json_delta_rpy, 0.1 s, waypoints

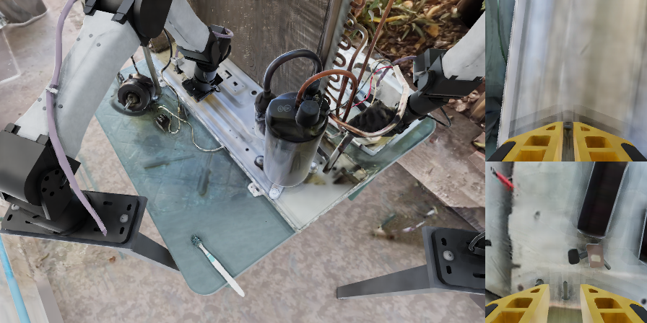R 394 -267 35, 19 26 -95, 79 -62 -1, 21. L 464 258 30, 20 34 -92, 80 -60 -5, 6. Camera -89 7 722, 44 12 -89, 13 -99 -7

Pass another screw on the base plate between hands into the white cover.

{"right": {"position": {"x": 0.0, "y": -0.3, "z": 0.1}, "rotation": {"roll": 0.0, "pitch": 0.0, "yaw": -0.1}, "grip": 0.23}, "left": {"position": {"x": -4.7, "y": 1.4, "z": -3.0}, "rotation": {"roll": -1.5, "pitch": 2.0, "yaw": -0.2}, "grip": 0.05}}
